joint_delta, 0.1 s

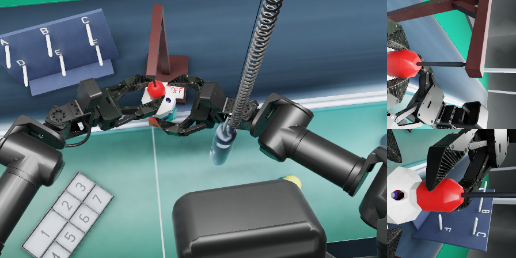R joints -30 -26 61 -81 -30 2 18, 470 102 161, 39 85 -35, 91 -41 1, 95. L joints -16 51 -37 -96 36 3 -37, 468 93 230, 37 -86 -34, -92 -39 -1, 40. Camera 69 50 1217, 29 -3 -96, -11 -99 0

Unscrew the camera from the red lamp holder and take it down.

R495515502518503497501500 L500500500500500500500487
